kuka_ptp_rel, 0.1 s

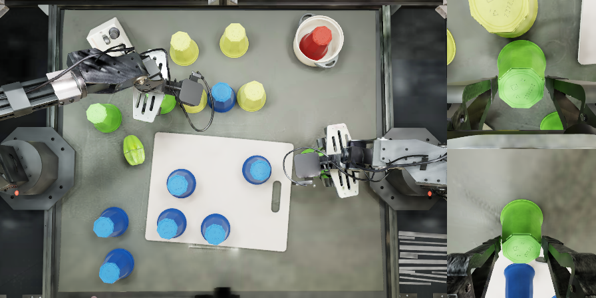R joints -6 -21 55 2 45 -15, 13 -232 68, -3 21 -98, -99 -16 0, 51. L joints 27 8 23 1 59 40, 176 158 59, 0 -1 -100, -98 19 0, 54. Camera 2 1 850, 5 -1 -100, 0 -100 1

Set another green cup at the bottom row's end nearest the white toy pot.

R: PTP_REL {A1 0.09, A2 -0.99, A3 -0.80, A4 -0.11, A5 2.01, A6 0.23}
R: GRIP(35.9)
L: PTP_REL {A1 -0.01, A2 -0.62, A3 -0.58, A4 0.02, A5 1.40, A6 0.02}
L: GRIP(54.4)
